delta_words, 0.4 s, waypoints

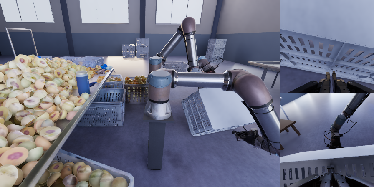R 691 380 1121, 35 65 -67, -93 20 -30, 1. L 758 690 886, -26 30 92, 93 -18 32, 7. Camera 804, 0 38 93, 100 -1 0

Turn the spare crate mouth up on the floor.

R right 7 up 7 near 35 tipaway 0 close 1 L right 8 up 16 near 28 tipaway 1 ccw 1 tipright 2 close 7
